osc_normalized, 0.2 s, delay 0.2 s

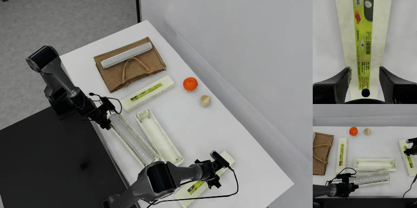R 426 -360 70, 28 5 -96, -14 99 1, 47. L 141 115 92, 26 5 -97, -14 99 1, 40. Camera 85 -472 1157, 26 44 -86, 86 -52 0

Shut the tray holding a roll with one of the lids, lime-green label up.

[0.003, 0.001, 0.000, 0.000, 0.000, 0.000, 0.06, 0.000, 0.000, 0.000, 0.000, 0.000, 0.000, 0.21]
